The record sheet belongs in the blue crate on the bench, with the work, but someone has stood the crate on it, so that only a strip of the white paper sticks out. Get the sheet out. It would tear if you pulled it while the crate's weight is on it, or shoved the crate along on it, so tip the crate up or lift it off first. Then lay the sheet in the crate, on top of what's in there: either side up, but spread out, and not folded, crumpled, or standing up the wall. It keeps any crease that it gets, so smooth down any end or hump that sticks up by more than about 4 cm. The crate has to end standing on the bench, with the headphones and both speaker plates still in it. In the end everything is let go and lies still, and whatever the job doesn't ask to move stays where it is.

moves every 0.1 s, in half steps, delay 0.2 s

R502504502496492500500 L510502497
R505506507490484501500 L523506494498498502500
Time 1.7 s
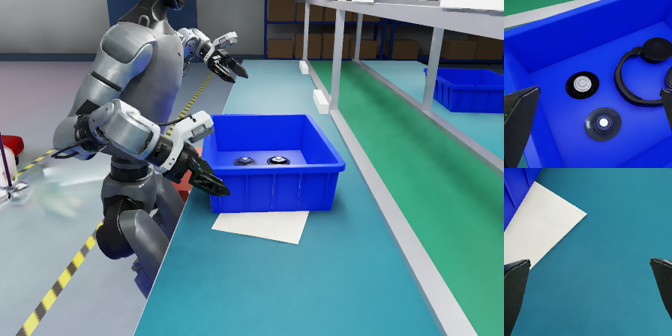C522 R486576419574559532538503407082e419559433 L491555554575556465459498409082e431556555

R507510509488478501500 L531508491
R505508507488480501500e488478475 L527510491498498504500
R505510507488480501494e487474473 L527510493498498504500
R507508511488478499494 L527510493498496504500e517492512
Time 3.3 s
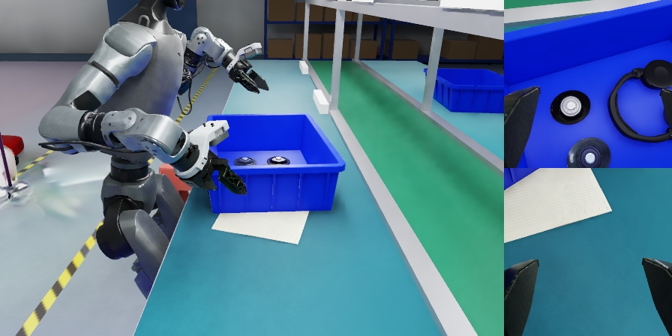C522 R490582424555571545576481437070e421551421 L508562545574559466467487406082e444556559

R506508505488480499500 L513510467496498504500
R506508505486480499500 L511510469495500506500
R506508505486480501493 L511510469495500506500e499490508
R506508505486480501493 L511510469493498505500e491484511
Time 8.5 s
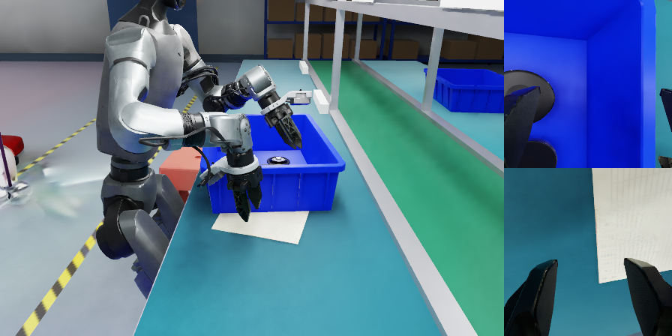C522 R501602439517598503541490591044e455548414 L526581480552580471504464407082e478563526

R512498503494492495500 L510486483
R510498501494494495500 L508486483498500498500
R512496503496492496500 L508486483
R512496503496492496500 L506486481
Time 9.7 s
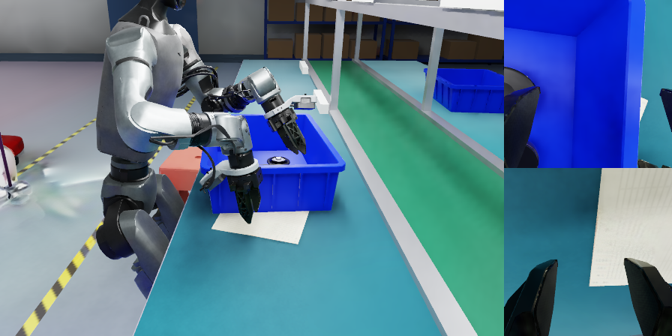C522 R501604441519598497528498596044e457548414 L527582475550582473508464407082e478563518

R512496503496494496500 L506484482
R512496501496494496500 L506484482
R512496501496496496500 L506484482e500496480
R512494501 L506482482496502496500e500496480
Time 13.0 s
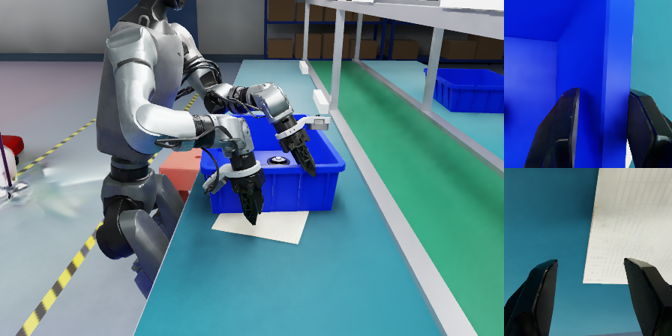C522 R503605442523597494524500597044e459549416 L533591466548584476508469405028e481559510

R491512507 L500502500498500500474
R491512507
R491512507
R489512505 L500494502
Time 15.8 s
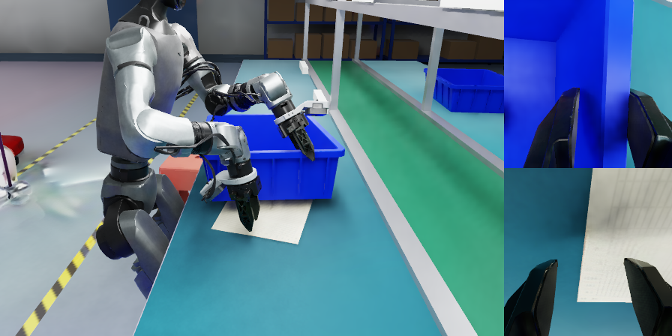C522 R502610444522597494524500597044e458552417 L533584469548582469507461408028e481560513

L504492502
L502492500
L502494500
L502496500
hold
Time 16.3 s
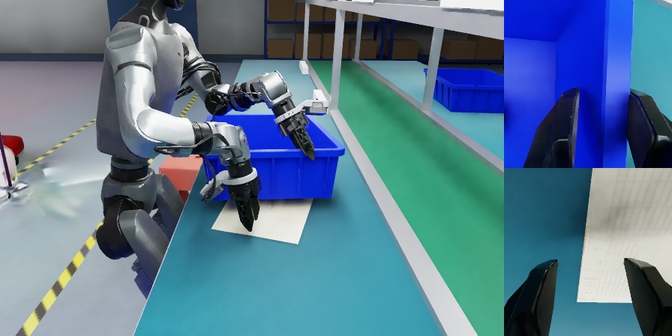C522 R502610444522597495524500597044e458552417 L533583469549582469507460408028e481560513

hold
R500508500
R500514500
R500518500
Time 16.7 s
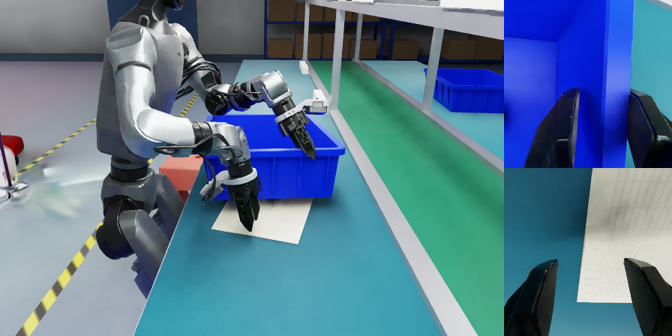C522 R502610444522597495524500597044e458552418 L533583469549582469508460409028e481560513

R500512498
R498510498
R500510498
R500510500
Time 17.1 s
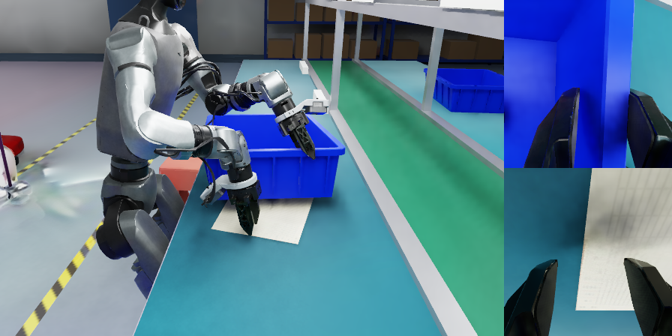C522 R501613444521598495524500597044e458553418 L533583469549582469508460409028e481560513

R500512500
R502510500
R500508498
R500502498498498500460
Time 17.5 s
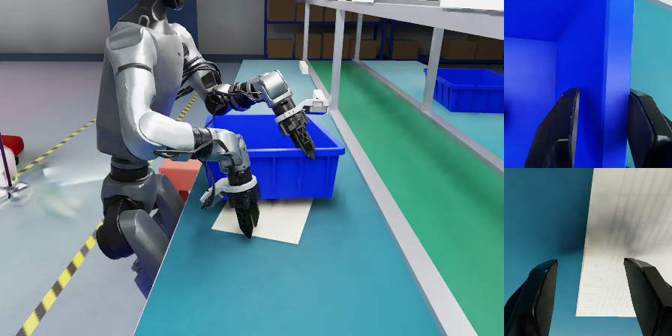C522 R501614444521598495524500597044e458553419 L533583469549582469508460409028e481560513

R502500500500498500460
R500500500500500500470
R502498498500500500490
R502498500500500500492
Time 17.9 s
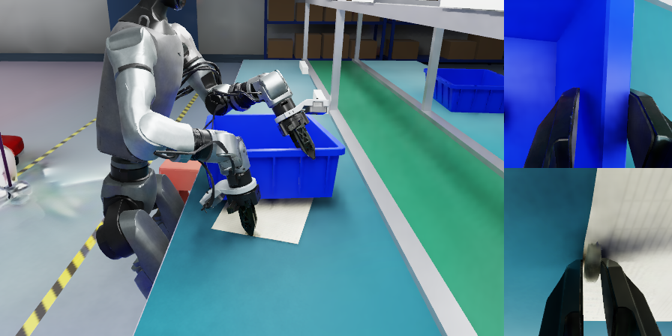C522 R501615444521598495524500597009e458554419 L533583469549582469508460409028e481560513

R502498500500500500492
R502498498498500500492
hold
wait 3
R502490496
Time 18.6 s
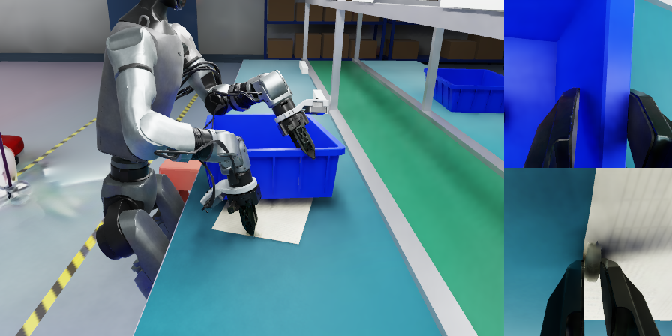C522 R501615444521597494523501597009e458553419 L533583469549582469508460409028e481560513

R503478492502498500492
R503470490
R505466490
R507466493504498498492
R507466493
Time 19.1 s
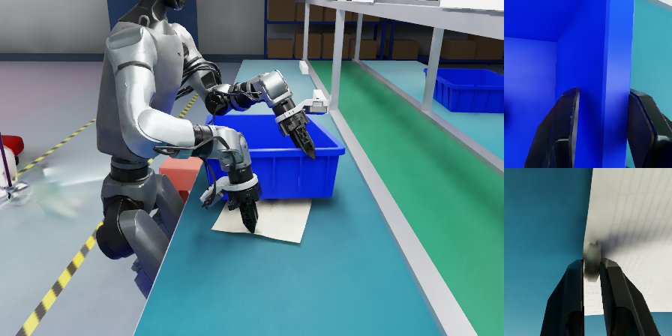C522 R502612442521598494522501597009e458551417 L533583469549582469508460409028e481560513

R505466490
R504476496
R505476494504498500492
R507472493
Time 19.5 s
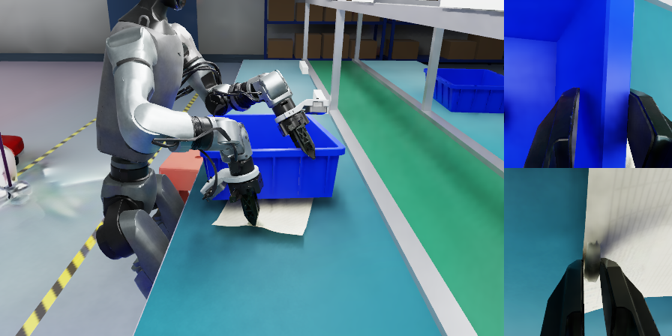C522 R502607440522597495521500598009e458548415 L533583469549582469508460409028e481560513

R507466489
R505466490504498498492
R505466490
R507466491
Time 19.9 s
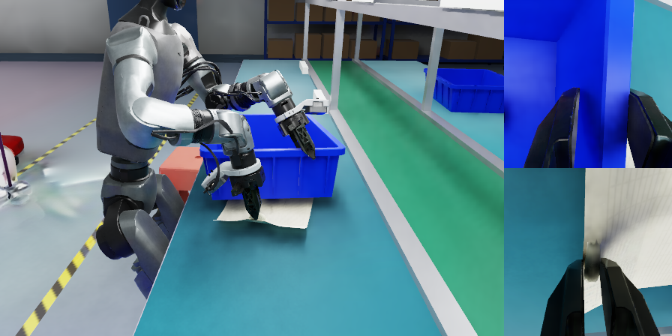C522 R503602438522598496520500598009e458545413 L533583469549582469508460409028e481560513

R507466493504498498492
R507464489504500498492
R507464493506500499492
R507464495506500499492
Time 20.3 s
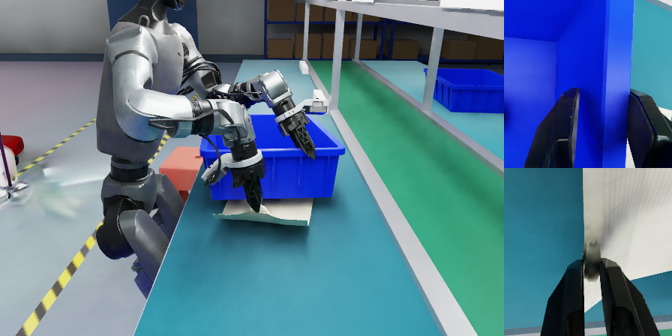C522 R504597436522597497519499598009e458542411 L533583469549582469508460409028e481560513

R507464493506498499492
R509464493506498499492
R509462493506500499492
R507464493506500499492
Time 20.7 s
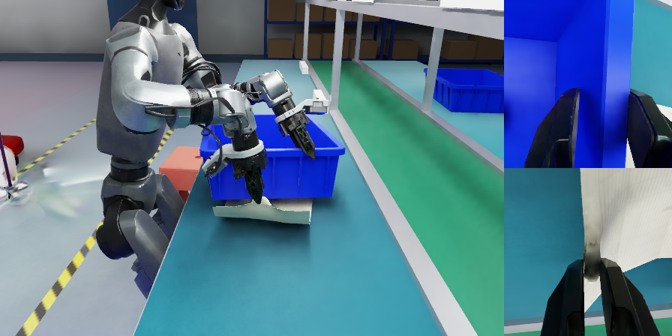C522 R505591435522597499517497598009e458538410 L533583469549582469508460409028e481560513

R507464493506500499492
R509464495508500499492
R508462497508500499492
R509462495508502499492
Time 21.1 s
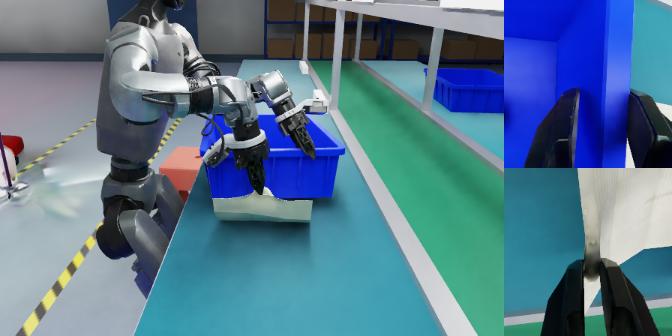C522 R505586434523597502516495599008e458534408 L533583469549582469508460409028e481560513

R509462495508502499492
R509462495508500499492
R509462495508500499492
R508460497508500497492
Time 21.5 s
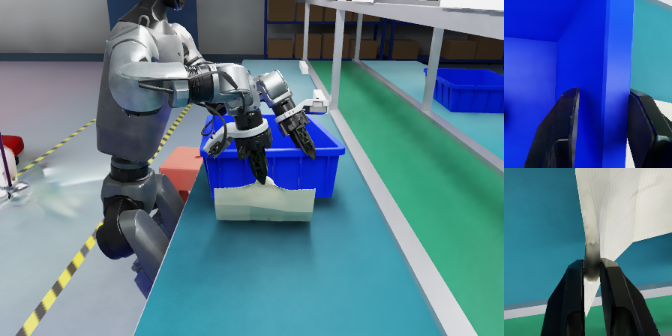C522 R506580433523597505515491599008e459530408 L533583469549582469508460409028e481560513

R508460499510502497492
R508460499510502497492
R510460501510500497492
R510460499510500497492
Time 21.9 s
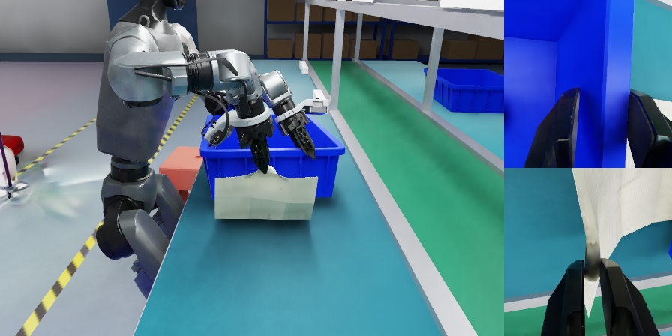C522 R507574432523597509514488598008e459526407 L533583469549582469508460409028e481560513

R508460499510502499492
R508462499510502499492
R506462499510502499492
R504464498510502499492
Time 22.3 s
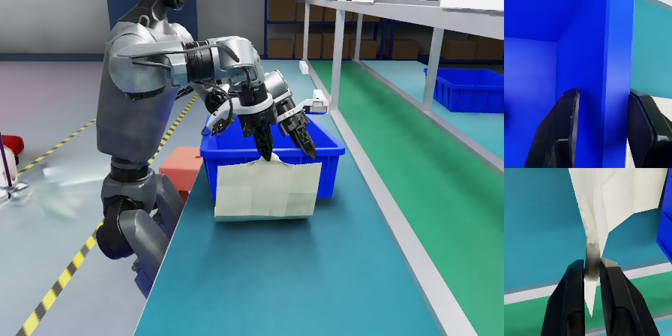C522 R509568433524596514512483598008e459524407 L533583469549582469508460409028e481560513

R506462499510502499492
R506462499512500499492
R506462499512500499492
R506462497510502499492
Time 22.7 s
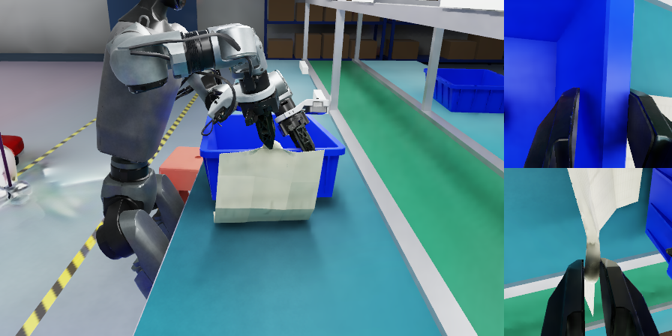C522 R510562433524595518511478597008e460521408 L533583469549582469508460409028e481560513

R506462499510502499492
R506464499510502499492 L500506498
R504464500512502499492 L500512496504500500490
R504462500512502499492 L501516494
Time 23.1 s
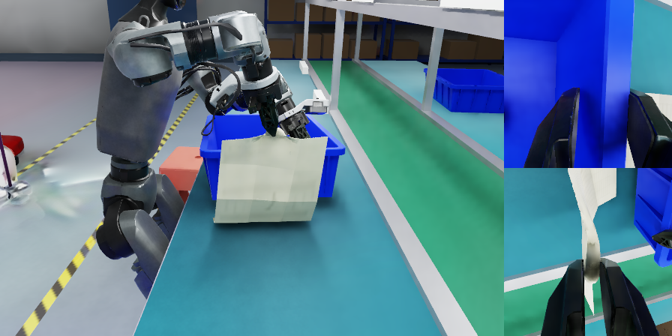C522 R511556433525594523510474596008e461519408 L533583469549582469508460408028e481560513

R504462500512502499492 L501518494504500500490
R506462501512502499492 L500518496504500500490
R506462501512502499492 L500518496504500500490
R506462501512502499492 L500518496504500500490
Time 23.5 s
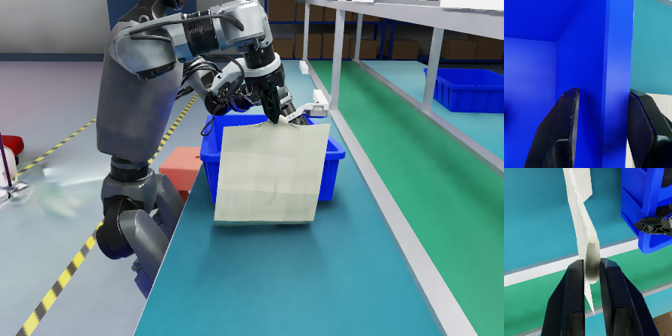C522 R511550433525593528509469595008e463516409 L533585468549582471508463408028e481560513

R504464502512502499492 L500518496504500500490
R504464502514502499492 L500518496504500500490
R504464504514502499492 L500518496504500500490
R504462504514502499492e503474506 L500518496
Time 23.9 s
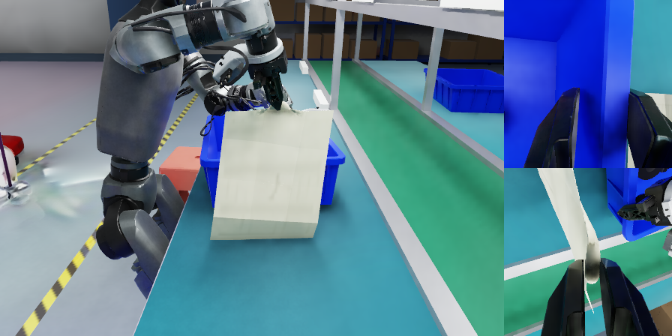C522 R512544434525591533508464593008e464514410 L533588467549583473508465407028e481559512

R503464506514502499492e503472508 L500516496504500500490
R502470502514502501492 L500516496
R502472502514504503492 L500516496504500500490
R504468504514504501492 L500512498502500500533
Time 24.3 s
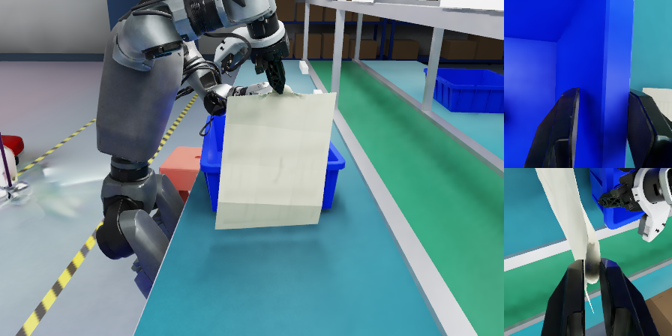C522 R513538435526589538507459591008e465510411 L533591467548584475508467406028e481559511

R505466511514502499492 L500506500502500500533
R505466511516502500492 L498506504504500502528
R505462513516502498492 L495514510506498505509
R505462511516502498492e505476511 L493516511506498505500
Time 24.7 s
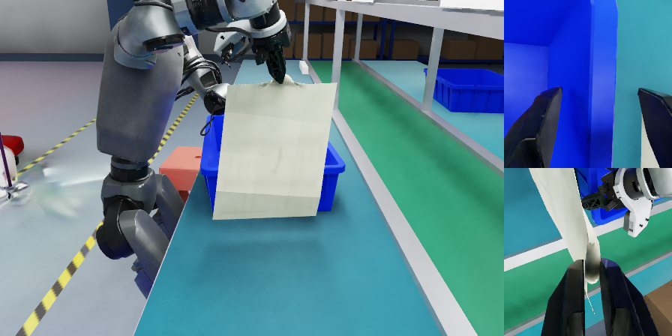C522 R513533436526587543508454588008e466507413 L534590465550583473507466406055e481559510

R505464509514502499492 L493518511506498505500
R505468507514502501492 L495514512506500505500
R503476506514502503492 L495498512502500502509
R503474508514502501492 L493486511500500500509
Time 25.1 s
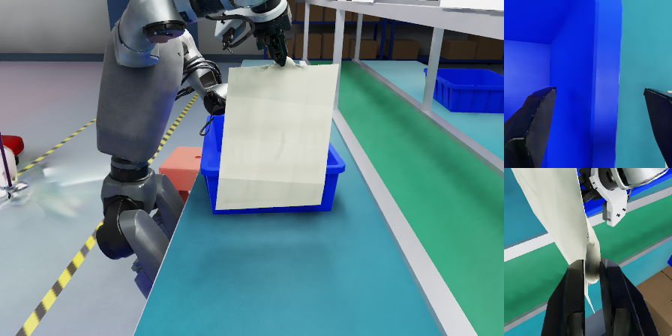C522 R514526438528583549507448585008e467503414 L533591465549583475508467406060e481559510

R505470511514500499492 L493472511494498497505
R505468511512500499492 L491466509494498497500
R505468511512500499492 L491466509494498497500
R505470515512502497492 L493466509494500499500
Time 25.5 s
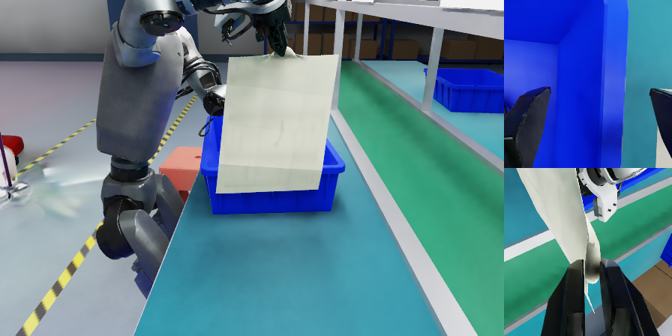C522 R514522440528580554508442581008e466501415 L533589468550583476508467406068e481560511

R505482509510502499492 L495480506
R506488505506502499492 L496492502
R506490503
R506490501
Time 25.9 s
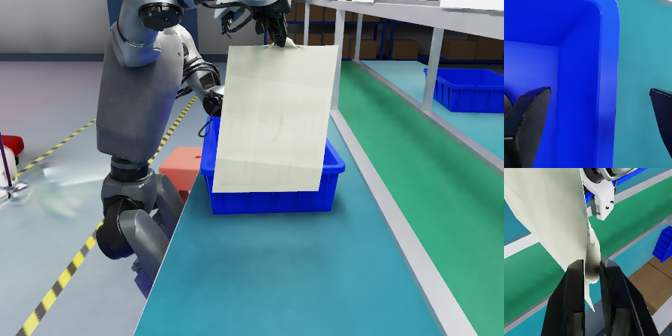C522 R514519442528577557508439579008e466499416 L532584469551582474508465407068e480560512

R506492501
R504492500
R502494500
R502496502
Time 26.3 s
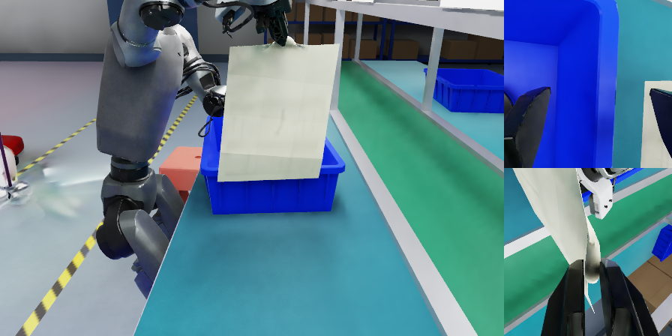C522 R514518442529577558509438578008e466499416 L532584469551582474508465407068e480560512

R502496500
hold
hold
hold
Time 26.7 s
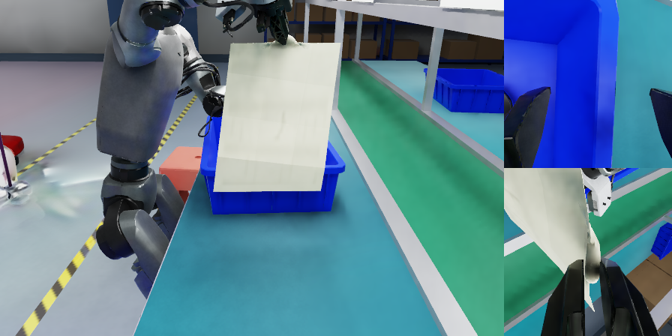C522 R514517442530576558509437578008e467499417 L531584469550582473508464407068e480561513

hold
hold
hold
hold
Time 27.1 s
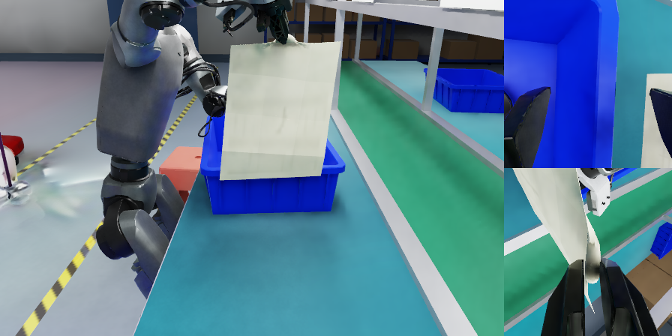C522 R514517442530576558509437577008e467499417 L531584469550582473508464407068e480561513

hold
hold
hold
hold
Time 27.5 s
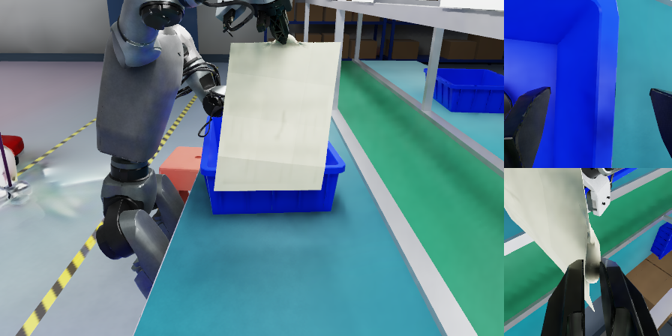C522 R514517442530576558509437577008e467499417 L531584469550582473508464407068e480561513

hold
hold
hold
hold
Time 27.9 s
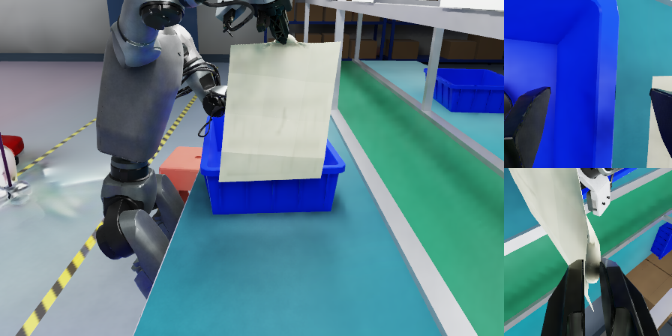C522 R514517442530576558509437577008e467499417 L531584469550582473508464407068e480561513

hold
hold
hold
hold
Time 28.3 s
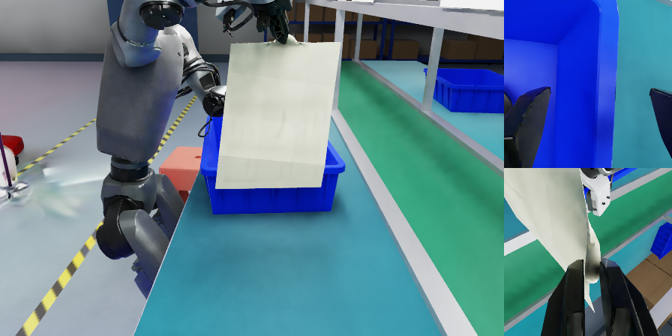C522 R514517442530576558509437577008e467499417 L531584469550582473508464407068e480561513

hold
hold
hold
hold
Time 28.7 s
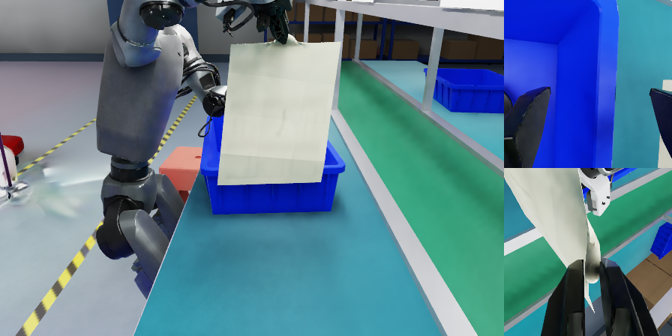C522 R514517442530576558509437577008e467499417 L531584469550582473508464407068e480561513

hold
hold
hold
hold
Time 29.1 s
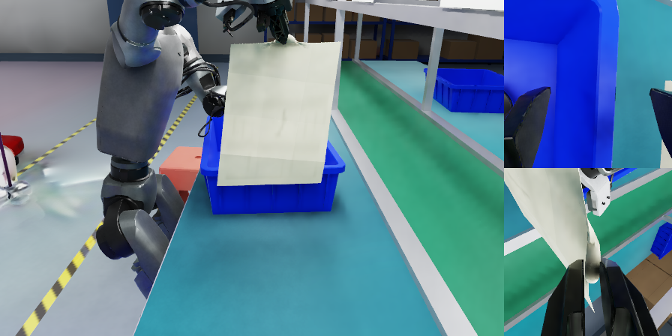C522 R514517442530576558509437577008e467499417 L531584469550582473508464407068e480561513

hold
hold
hold
hold
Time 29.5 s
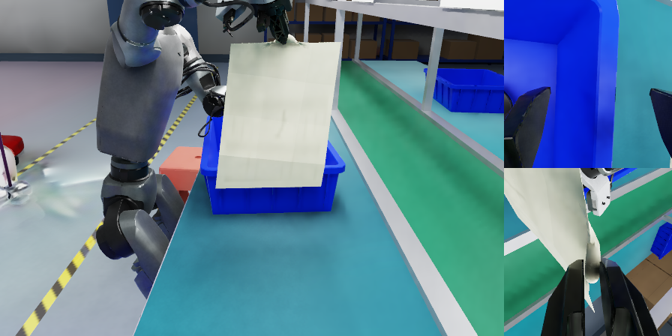C522 R514517442530576558509437577008e467499417 L531584469550582473508464407068e480561513

hold
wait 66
R497492510504502498492 L500490504500498496500
R496486520508504499492 L497482506501498494500
R497482526510506501492 L497476508501496492500
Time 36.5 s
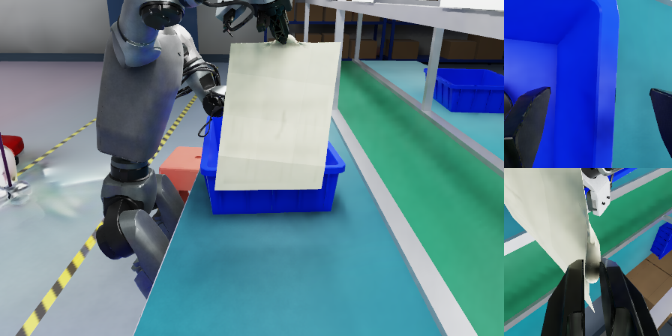C522 R514517442530576558508437577008e466499417 L531584469551582473508465407068e480561513

R504482524514514505492 L497474508501496490500
R510478523517522510492 L495474508501496490500
R519482514517528512492 L497482506501498492500
R525486513517528514492 L498490516503500494505
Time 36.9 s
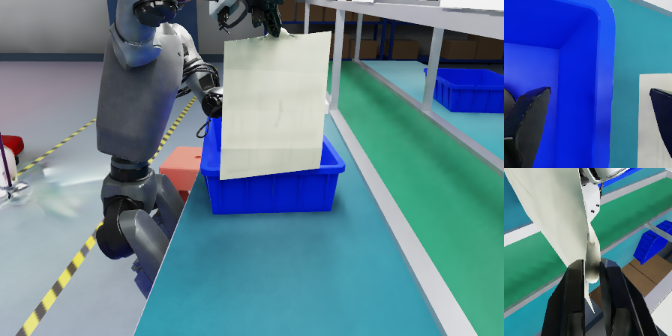C522 R511514447529572562498435576008e464498416 L531580470555580474509464407068e479561513

R527488515515528514492 L499496526505502494505
R526486519515528512492 L497496532505502492500
R528486519515528512492 L497494530503504492500
R530486517515528512492 L497492530503504492500
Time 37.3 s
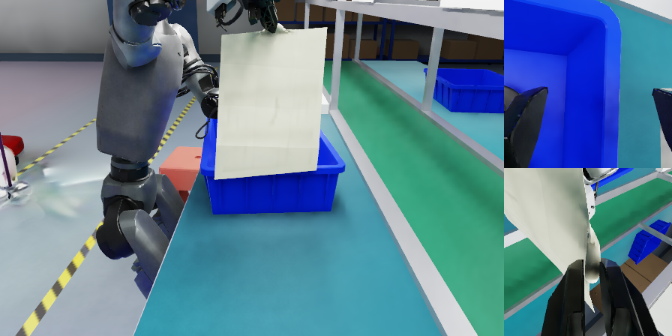C522 R510513451529570565499432574008e462497415 L531578474558578476508466406072e479562515

R530486517515528512492 L497494532503504492500
R532484517513528509492 L497494532503504492500
R533486515513528509492 L497494530503504492500
R535488516513528509492 L499494528503504492500
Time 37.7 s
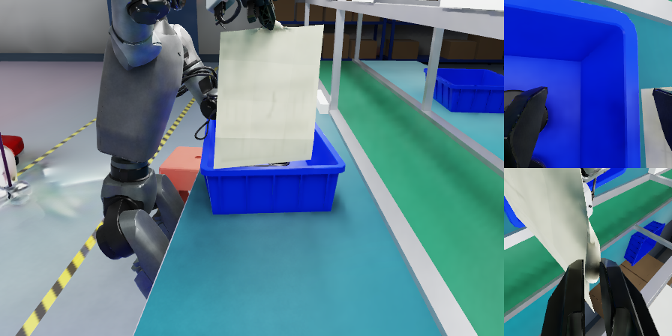C522 R509512455527569567499430572008e461497415 L530578479561576477504468405072e477564519

R534490518511526509492 L497494528501504494500
R536490518511526507492 L499494532501504494500
R536488518511526507492 L497494532501504492500
R538488518511526507492 L499496530503504492500
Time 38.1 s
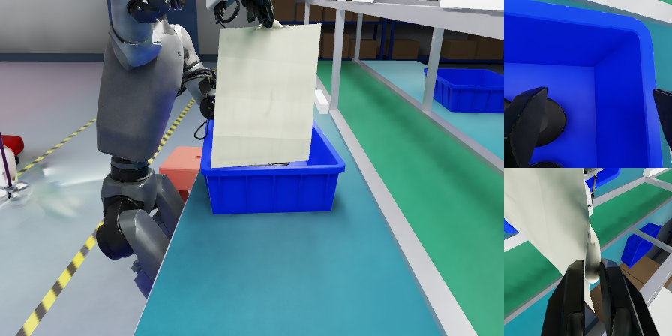C522 R508512460526568569499429571008e461496415 L530577485564574478501470405072e476565524

R538488520509526507492 L499494530503504492500
R540490518509526507492 L499494532503502492500
R541490516509526507492 L497496532503502492500
R541488516510526505492 L497496530501502492505
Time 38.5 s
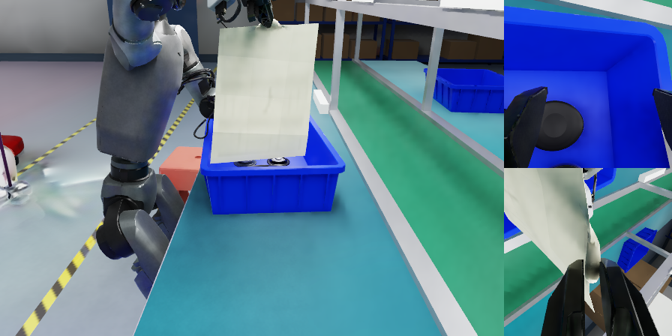C522 R508512464524568570497429570008e462496416 L529576491567571478498472404072e474565529

R541490516510526505492 L499494532501504492505
R542490518510528505492 L499494534503504494500
R542488520512528505492 L499494534503504494500e486502519
R542488518510528505492 L499496532503502492500e484504516
